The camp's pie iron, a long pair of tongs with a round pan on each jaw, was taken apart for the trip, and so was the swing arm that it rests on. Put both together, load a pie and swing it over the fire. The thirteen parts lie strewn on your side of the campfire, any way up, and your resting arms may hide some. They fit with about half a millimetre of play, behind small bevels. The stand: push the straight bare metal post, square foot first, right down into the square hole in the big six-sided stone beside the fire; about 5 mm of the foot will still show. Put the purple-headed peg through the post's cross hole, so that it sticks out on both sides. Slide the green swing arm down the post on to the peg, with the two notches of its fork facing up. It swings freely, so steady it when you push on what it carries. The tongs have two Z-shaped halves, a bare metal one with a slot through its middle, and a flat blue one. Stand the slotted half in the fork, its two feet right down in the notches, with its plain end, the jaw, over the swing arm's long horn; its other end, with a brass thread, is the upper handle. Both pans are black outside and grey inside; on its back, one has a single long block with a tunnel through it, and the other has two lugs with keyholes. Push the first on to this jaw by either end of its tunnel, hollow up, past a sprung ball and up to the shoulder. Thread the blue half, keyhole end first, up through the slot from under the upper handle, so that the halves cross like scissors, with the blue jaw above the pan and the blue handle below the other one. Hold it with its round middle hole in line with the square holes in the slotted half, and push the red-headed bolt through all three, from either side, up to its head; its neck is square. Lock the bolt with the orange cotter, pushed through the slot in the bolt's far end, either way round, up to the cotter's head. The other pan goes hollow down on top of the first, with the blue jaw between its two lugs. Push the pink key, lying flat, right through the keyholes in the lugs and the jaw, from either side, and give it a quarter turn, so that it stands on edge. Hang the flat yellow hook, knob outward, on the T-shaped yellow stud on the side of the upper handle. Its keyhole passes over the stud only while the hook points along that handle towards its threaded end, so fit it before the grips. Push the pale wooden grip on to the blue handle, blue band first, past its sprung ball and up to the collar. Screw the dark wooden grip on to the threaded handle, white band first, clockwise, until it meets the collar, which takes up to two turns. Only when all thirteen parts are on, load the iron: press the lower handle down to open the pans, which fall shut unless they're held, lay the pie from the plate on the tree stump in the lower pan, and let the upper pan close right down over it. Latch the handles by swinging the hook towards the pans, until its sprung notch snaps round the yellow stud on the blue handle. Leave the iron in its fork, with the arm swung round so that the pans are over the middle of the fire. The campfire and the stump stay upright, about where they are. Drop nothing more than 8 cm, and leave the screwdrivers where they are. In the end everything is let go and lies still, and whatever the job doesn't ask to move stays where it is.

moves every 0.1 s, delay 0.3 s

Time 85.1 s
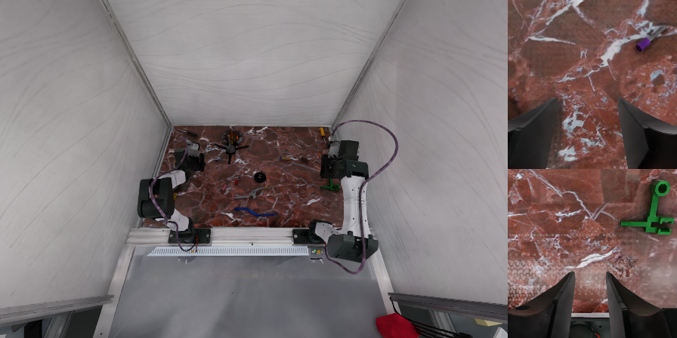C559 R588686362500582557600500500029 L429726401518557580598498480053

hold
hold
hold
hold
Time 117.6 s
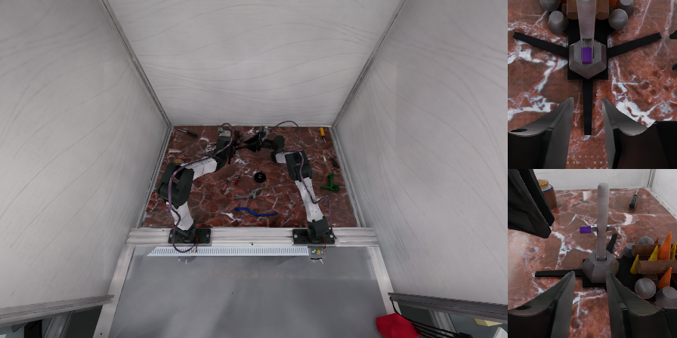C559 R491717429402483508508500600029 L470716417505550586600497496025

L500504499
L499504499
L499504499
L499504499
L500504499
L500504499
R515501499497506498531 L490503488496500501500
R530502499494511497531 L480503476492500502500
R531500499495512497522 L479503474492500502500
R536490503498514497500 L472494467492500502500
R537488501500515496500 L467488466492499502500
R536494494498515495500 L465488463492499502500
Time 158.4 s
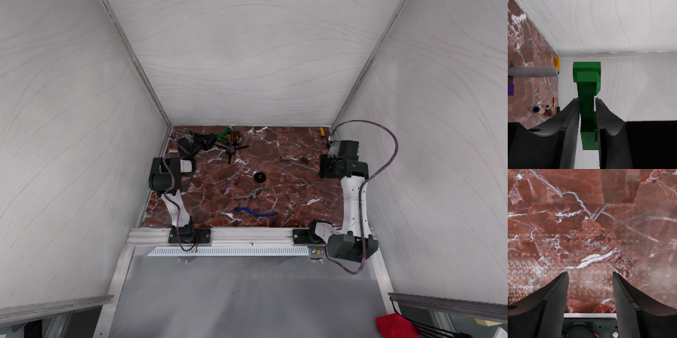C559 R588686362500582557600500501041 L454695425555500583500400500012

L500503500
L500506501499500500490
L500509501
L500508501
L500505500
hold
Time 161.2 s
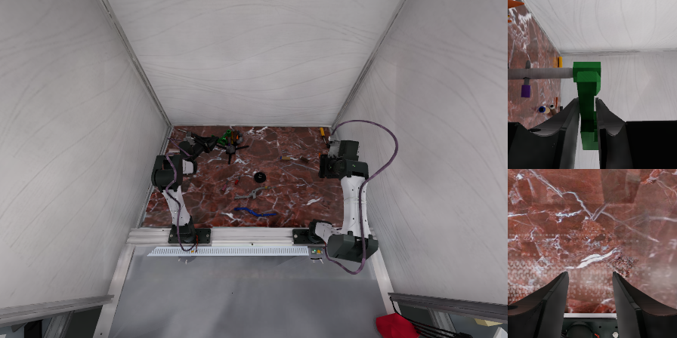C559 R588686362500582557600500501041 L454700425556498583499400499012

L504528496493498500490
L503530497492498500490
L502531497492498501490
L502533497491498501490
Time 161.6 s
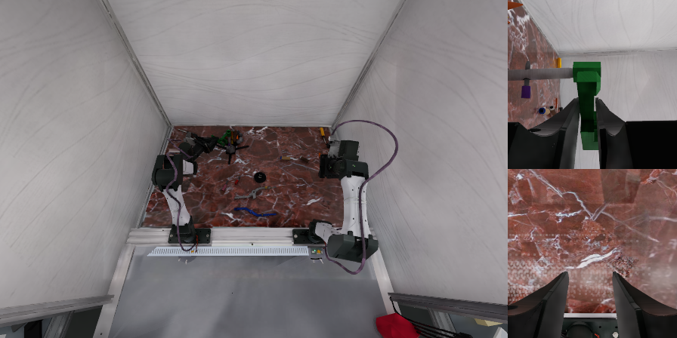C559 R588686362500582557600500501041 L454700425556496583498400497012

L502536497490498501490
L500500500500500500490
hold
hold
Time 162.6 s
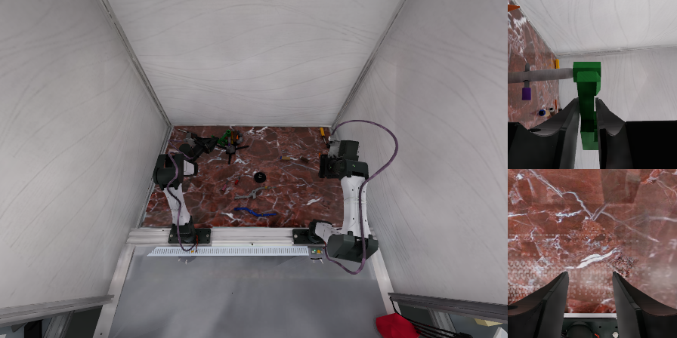C559 R588686362500582557600500501041 L454700425555493583498400493012

L502477500498500502490
L502479500498500502490
L502483499498500502490
L502486499
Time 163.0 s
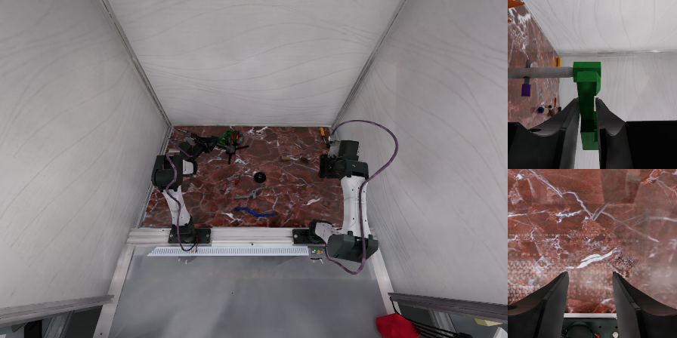C559 R588686362500582557600500501041 L454700425555498583497400500012

L502487499
L502485500503500502490
L502483500504500502490
L502482500505500503490
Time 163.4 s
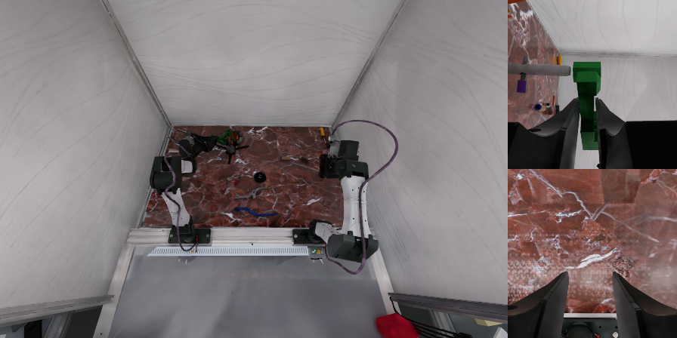C559 R588686362500582557600500501041 L454699425555503583497400505012

L501483500505500502490
L501487500504500502490
L500494500
hold
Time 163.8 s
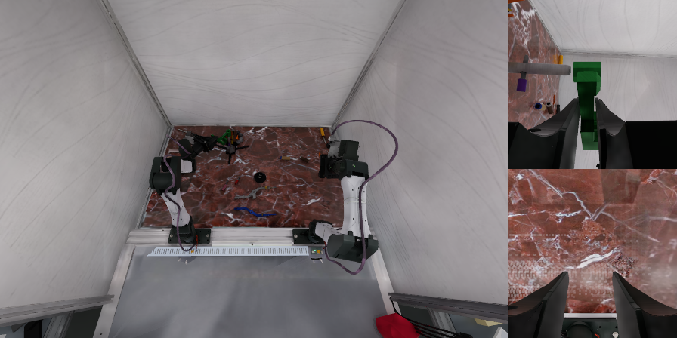C559 R588686362500582557600500501041 L454697425555503583498400505012

L500504500
L500503500
L500503500
L500502500
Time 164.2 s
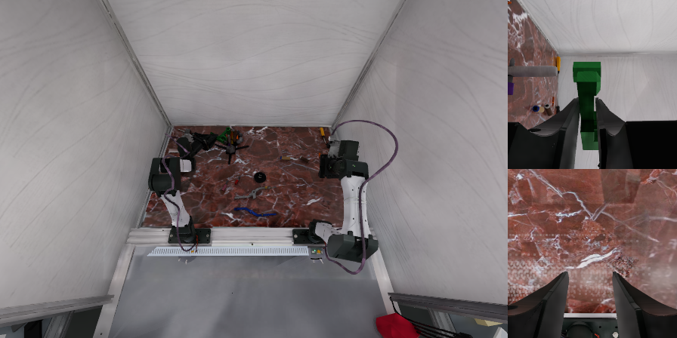C559 R588686362500582557600500501041 L454694425555501583500400502012

L500502500
L500502500
L500502500
L500502500
L500502500
L500502500
hold
L500502500
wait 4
R490507508
R480515517
R482515516
R476514520502500500500
R473508521504501500500
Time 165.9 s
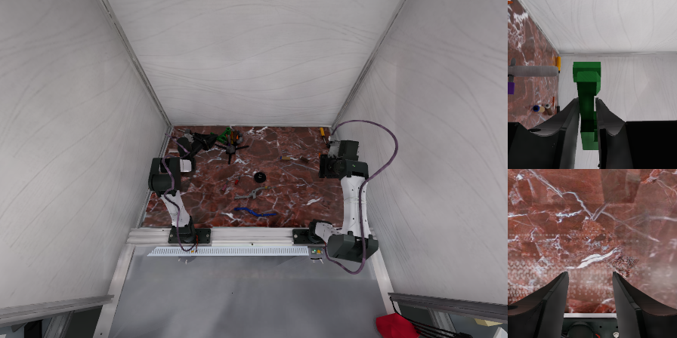C559 R587686362500582557600500501041 L454694425555502583500400502012

R465504524506499500500
R464501525507499501500
R469499526508500501500
R471495526509501501500
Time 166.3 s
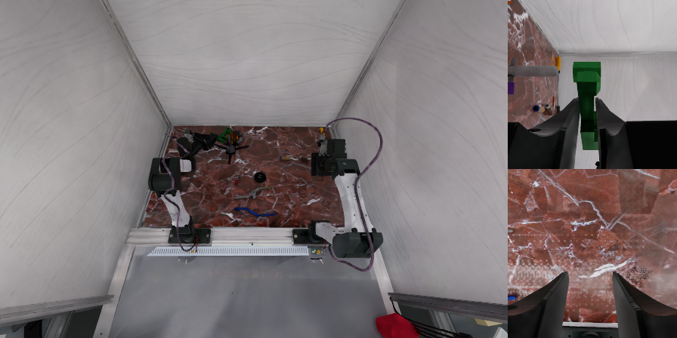C559 R578689367497581558600500505041 L454694425555502583500400502012

R470491527510500501500
R466492528510500502500
R462492530511499502500
R458492531511499502500
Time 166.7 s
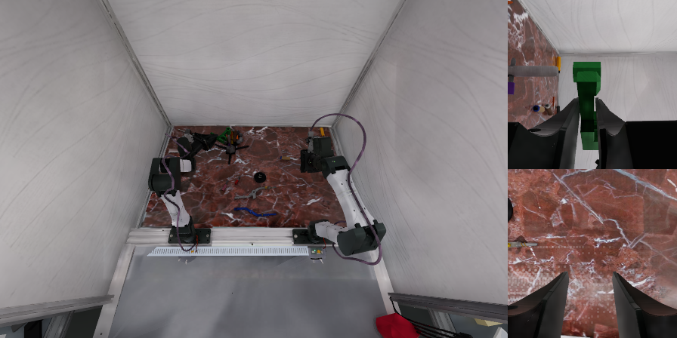C559 R567689372493578562600501509041 L454694425555502583500400502012

R470491525510500502500
R470490526510500502500
R469490526511500502500
R460490529511499502500
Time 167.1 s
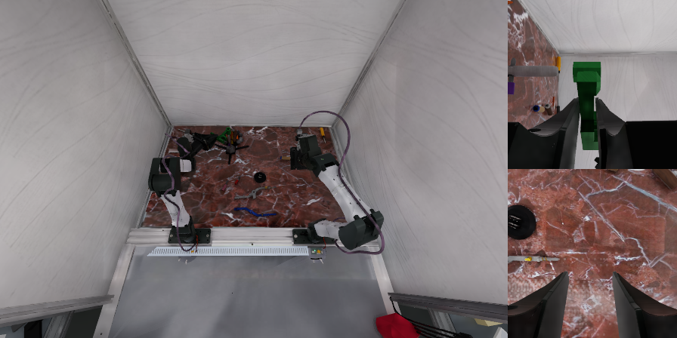C559 R555690378490575565599502513041 L454694425555502583500400502012

R454493530511498503500
R455492531511498503500
R456491531512498503500
R455489531512498503500
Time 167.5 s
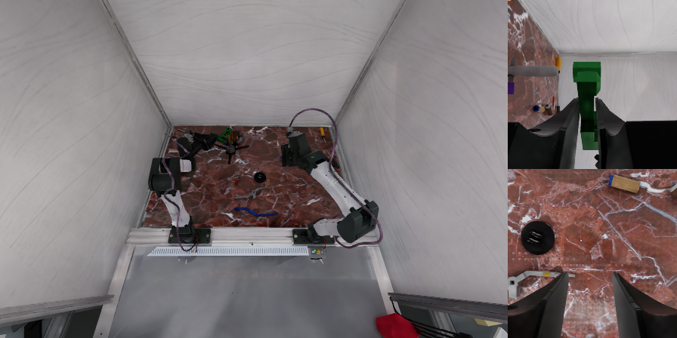C559 R545690383487571569599502517041 L454694425555502583500400502012

R454488530512498503500
R454489530512498504500
R455490529512498503500
R455490529512497502500
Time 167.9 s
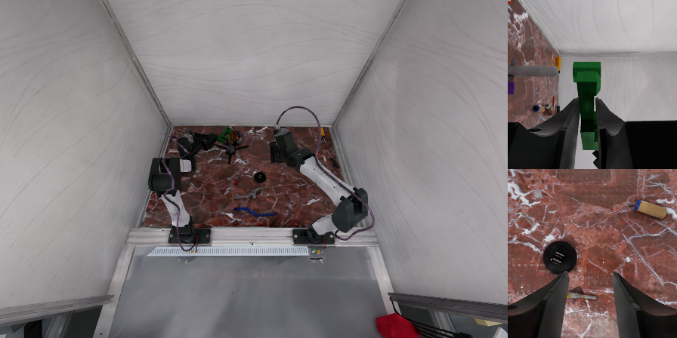C559 R530691391482567572598503522041 L454694425555502583500400502012

R455490529512496501500
R454489528511496502500
R454490527511495502500
R453490526511495502500
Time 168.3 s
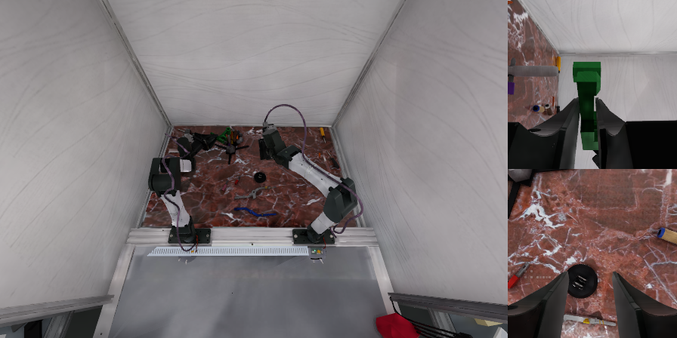C559 R519691397478562575597503526041 L454694425555502583499400502012

R466490519510496502500
R465491519509496502500
R464491519509496502500
R455490524510495502500
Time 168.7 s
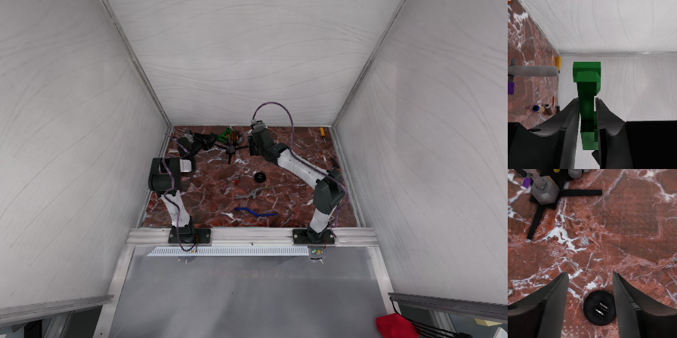C559 R506692404473557577595503531041 L454694425555502583499400502012

R450494523510494501500
R453497521509495500500
R460497519508496500500
R473495514507497500500
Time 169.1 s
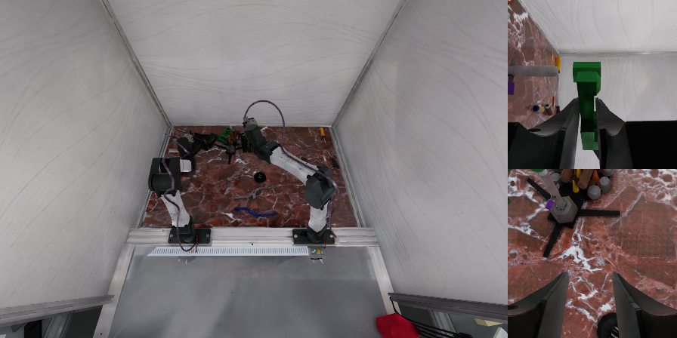C559 R495691409469553579594503535041 L454694425555502583499400502012

R479493513507498500500
R481493512507498500500
R479492512507498501500
R480496511506498500500
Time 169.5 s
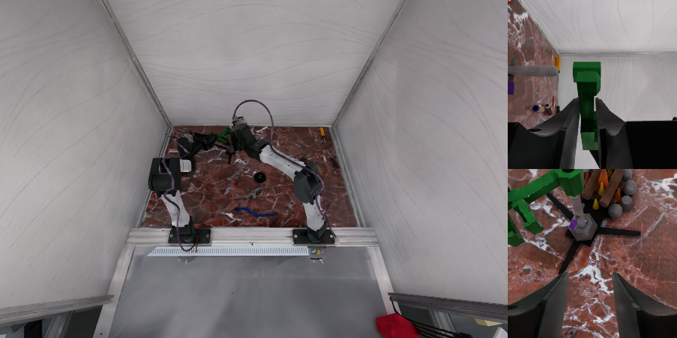C559 R484693414465551579592502539041 L454694425555502583499400502012

R484497507505499500500
R485490509506499501500
R484484510508499502500
R486483509508499502500
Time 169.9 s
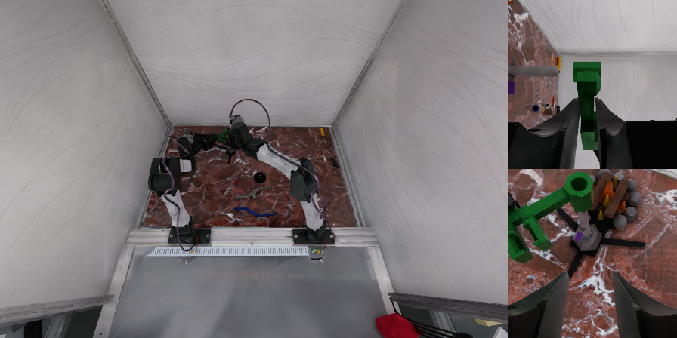C559 R480693417464548580591502541041 L454695425555502583499400502012

R489487506506499501500
R492492503505500500500
R493494502504500500500
R494496502504500499500
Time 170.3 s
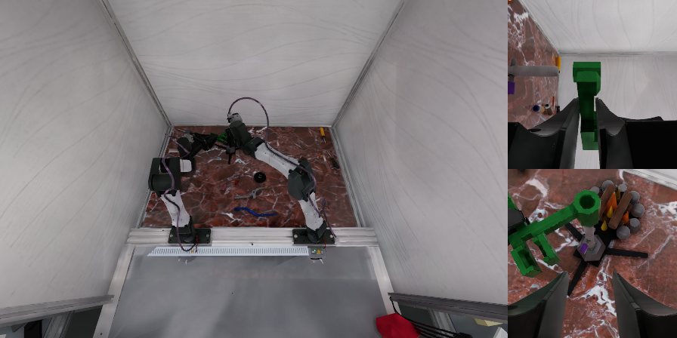C559 R478691419462545581591502541041 L454695425555502583499400502012

R494497501504500499500
R494496501503500500500
R496496501
R498496502
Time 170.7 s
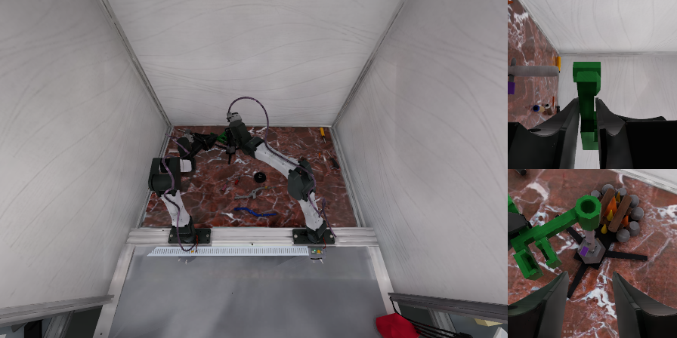C559 R477690419462544581591501541041 L454695425555502583499400502012

R501497502
R501499502
hold
hold
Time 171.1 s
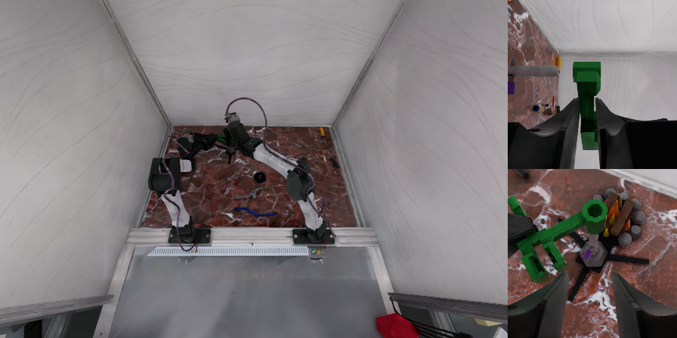C559 R476689419462542582591500542041 L454695425555502583499400502012

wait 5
L500503500
L500506500
L500509500
L500509500
L500504500
hold
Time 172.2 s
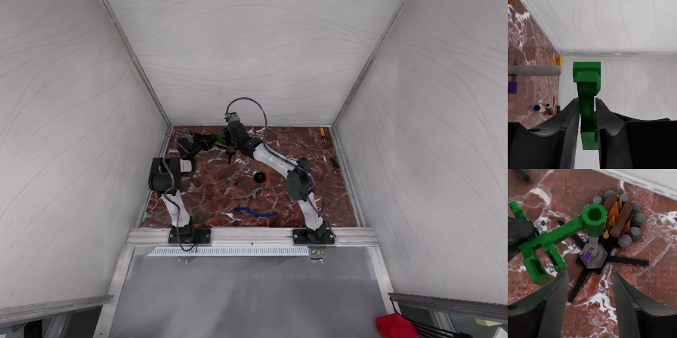C559 R476689420462542582591500542041 L454696425555502583499400503012

L500496501503499500490
L500495501
L500497501
hold
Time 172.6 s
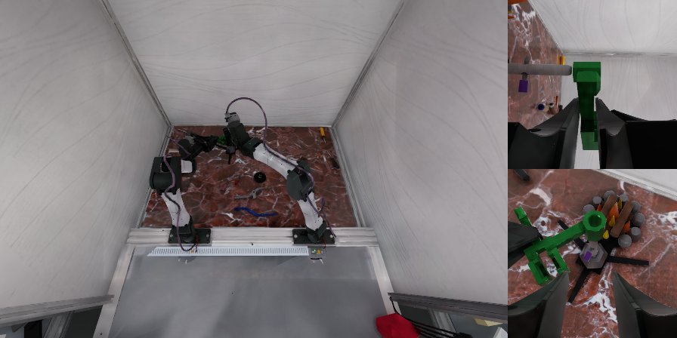C559 R476689420462542583591500542041 L454698425555503583499400504012

hold
hold
hold
hold
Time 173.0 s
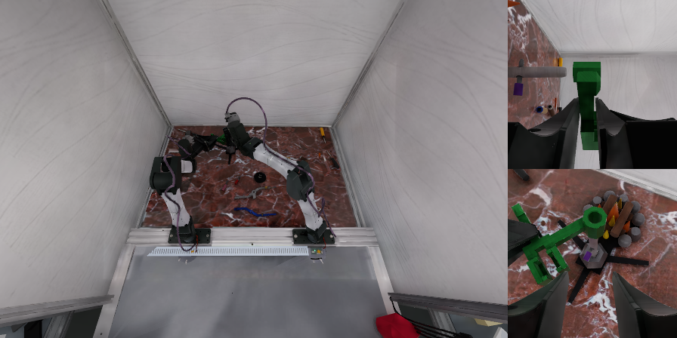C559 R476689420462542583591500542041 L454697425555501584499400501012

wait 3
L500500499499500502490
L500501498499500505490
L500504498498500505490
L500506498498501504490
L500504499499501503490
L500504499499501503490
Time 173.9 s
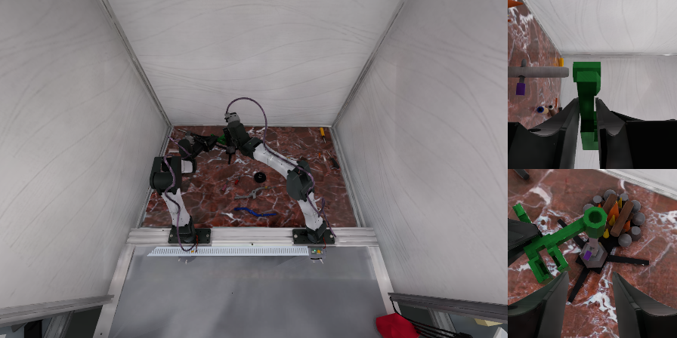C559 R476689419462542582591500542041 L454698425555502584500400503012

L500506499499501503490
L500507499
L499506500500501500490
L499507500502500498490
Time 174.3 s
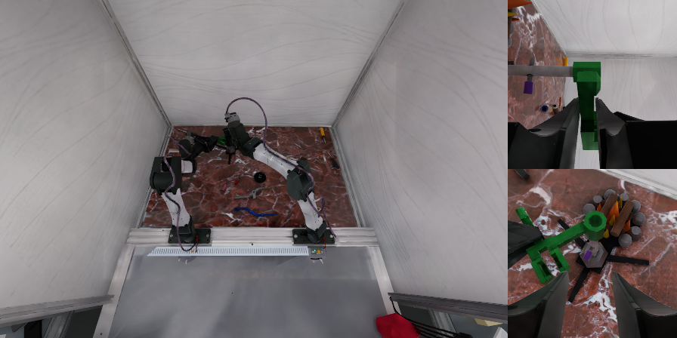C559 R476689419462542582591500542041 L454700425555505584501400505012

L500509499502501497490
L502507497502502497490
L502503496503503497490
L502501496503504498490
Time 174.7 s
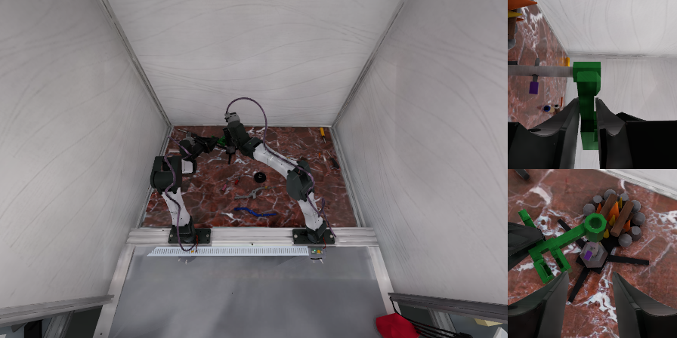C559 R476689419462542582591500542041 L454702425555505584501400505012

L502503496502503498490
L502505496501503499490
L503506496501503499490
L502508496500503500490
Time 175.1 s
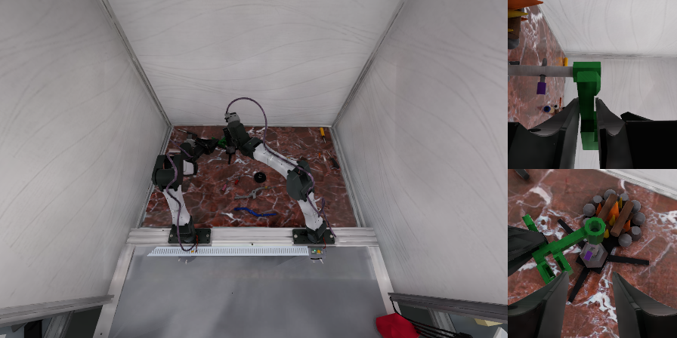C559 R476689419462542582591500542041 L454704425555502584498400504012

L502510496500503500490
L502510496499503500490
L502512496499503500490
L500500500500500500490
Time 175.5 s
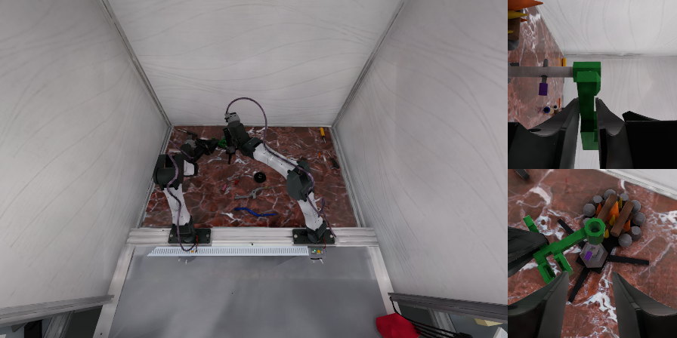C559 R476689419462542582591500542041 L454705425555500584497400502012

hold
hold
hold
L500503498499502501490
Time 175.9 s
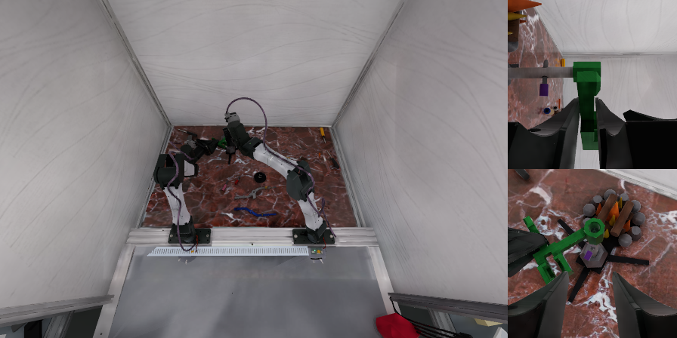C559 R476689419462542582591500542041 L454705425555498584497400500012

L501506497499503501490
L501508496499503502490
L501511496498503502490
L502514496496504502490
L502517496495504502490
L502520496494504502490
L502518499496504503490
L502516501497504503490
L502514504498504503490
L502513504498504503490
L500500500500500500490
L500500500500500500490
hold
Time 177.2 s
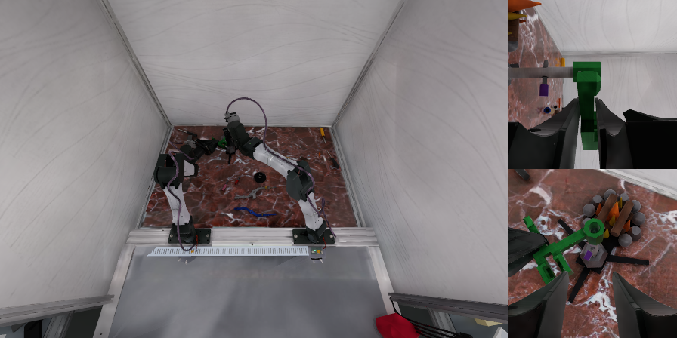C559 R476689419462542582591500542041 L454706425555498583497400499012

hold
L500502500500500498490
L500503500501500495490
L500500502502500495490
L500500500500500500490
L500500500500500500490
hold
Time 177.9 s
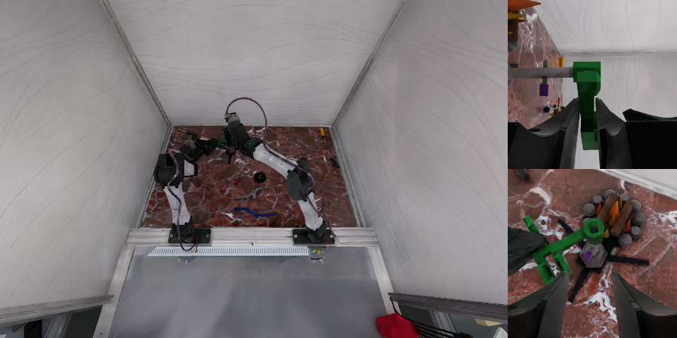C559 R476689419462542582591500542041 L454706425556497583496400499012

hold
L501503499499501501490
L501506498497501501490
L501509497496502502490
L502512496495502502490
L502513496495503502490
L500515498495501503490
L499518499494499504490
L499518500494499504490
L500500500500500500490
hold
L499500499
hold
L499498501501500499490
L499495503503500498490
L499492505504500497490
L499490506505500496490
L499492506506500496490
L500493506506500495490
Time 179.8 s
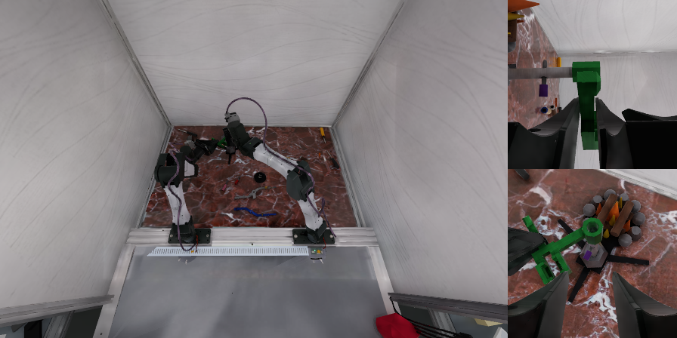C559 R476689419462542582591500542041 L453706425556495583494400498013

L500500500500500500490
L500500500500500500490
hold
hold
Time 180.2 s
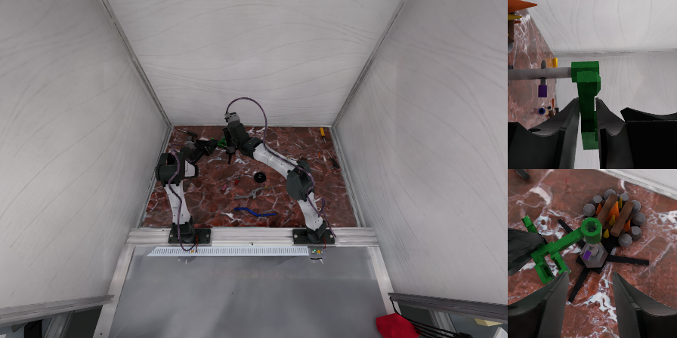C559 R476689419462542582591500542041 L453706425555492583492400496013

L501503499498501501490
L502506499497502501490
L503509498496502502490
L503511497495503503490
L503512497495503503490
L503510497495503504490
L504507497496502505490
L500500500500500500490
L500500500
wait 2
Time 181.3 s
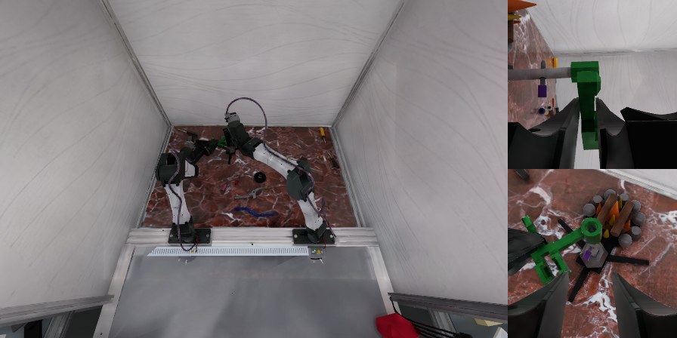C559 R476689419462542582591500542041 L453706425555492583492400496013

L500498501502501499490
L500495503503501498490
L500492505504501496490
L500491506505501496490
L503491505506501496490
L506492505506502495490
L507493504505502496490
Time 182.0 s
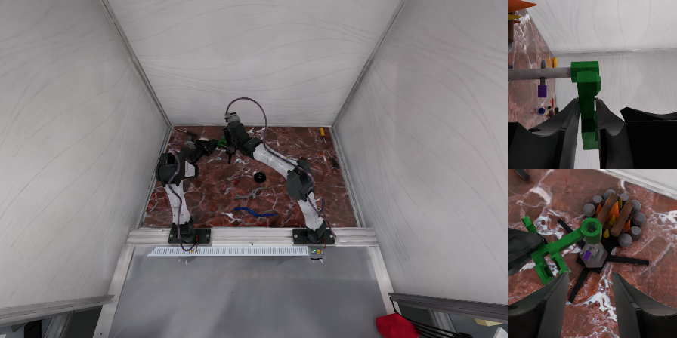C559 R476689419462542582591500542041 L453706425555492583492400496013

L507495503501502496490
L507498501497502496490
L507501499494502496490
L507501499494502496490
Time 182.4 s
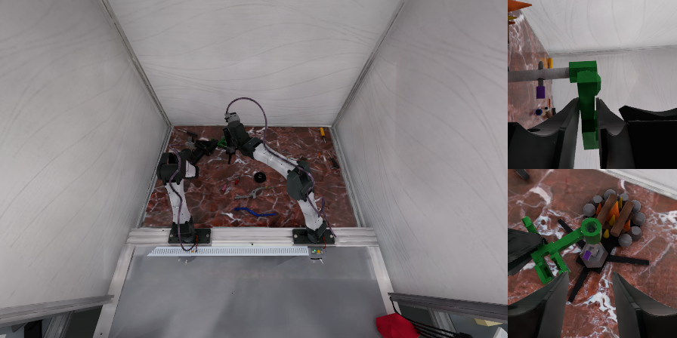C559 R476689419462542582591500542041 L453706425556488582490401493013

L509501497493503499490
L511501495492505502490
L508500495492504504490
L505500496493503505490
L503501496494502505490
L503504496498503506490
